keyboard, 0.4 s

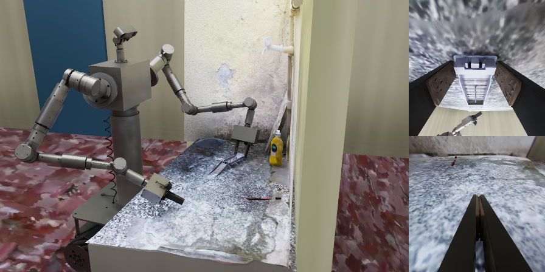R -103 820 1427, 89 43 -14, -16 1 -99, 0. L 209 840 1992, -24 90 -37, 84 1 -54, 56. Camera 859, 0 34 94, 100 0 0

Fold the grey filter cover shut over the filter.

L> r7 x11
